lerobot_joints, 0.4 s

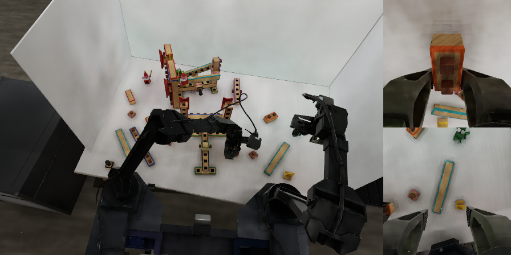R joints -20 -32 42 2 68 -1, 221 -357 254, 18 -6 -98, -34 -94 -1, 53. L joints -57 35 4 -18 42 60, 234 -143 45, -7 -24 -97, 97 -26 0, 31. Camera -197 31 996, 50 3 -87, 7 -100 1
{"right_j1.pos": -20.2, "right_j2.pos": -32.1, "right_j3.pos": 41.7, "right_j4.pos": 1.6, "right_j5.pos": 68.2, "right_j6.pos": -1.1, "right_grip.pos": 79, "left_j1.pos": -56.9, "left_j2.pos": 34.7, "left_j3.pos": 4.5, "left_j4.pos": -17.6, "left_j5.pos": 41.8, "left_j6.pos": 59.7, "left_grip.pos": 46}

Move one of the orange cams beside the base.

{"right_j1.pos": -20.2, "right_j2.pos": -32.1, "right_j3.pos": 41.7, "right_j4.pos": 1.6, "right_j5.pos": 68.2, "right_j6.pos": -1.1, "right_grip.pos": 80, "left_j1.pos": -57.2, "left_j2.pos": 35.7, "left_j3.pos": 5.3, "left_j4.pos": -18.2, "left_j5.pos": 40.0, "left_j6.pos": 60.5, "left_grip.pos": 0}
